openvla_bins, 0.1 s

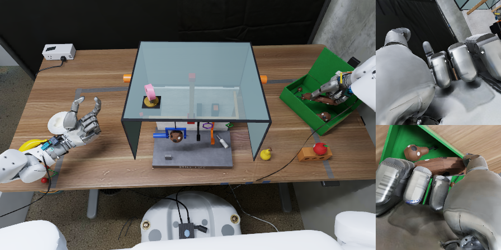R 493 -108 926, -42 59 69, -76 18 -62, 27, tips -62 -146 229, -60 -183 230, -28 -145 132, -7 -147 129, 13 -153 122. L -323 -85 780, 45 -71 -55, 79 3 61, 30, tips -67 148 218, -68 188 219, -33 152 123, -12 153 120, 8 160 113. Camera 868, 0 -51 -86

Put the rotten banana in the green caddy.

130 126 130 127 129 130 0 128 128 128 128 128 128 128 128 128 128 128 128 128 128 128 128 128 128 128 128 128 83 128 128 128 128 128 128 128 128 128 128 128 128 128 128 128
